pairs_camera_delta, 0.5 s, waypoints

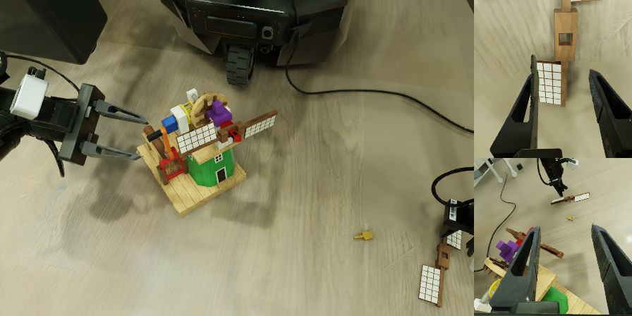R -139 -28 461, 98 22 -5, -22 96 -18, 44. L 403 147 618, 1 57 82, -92 -32 23, 41. Camera 642, 0 -58 -82

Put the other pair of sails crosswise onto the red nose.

R: position x=+0 y=+0 z=+0 grip=+1 | L: position x=-1 y=+19 z=+30 rotation rx=+0.2 ry=-0.3 rz=+0.4 grip=+1
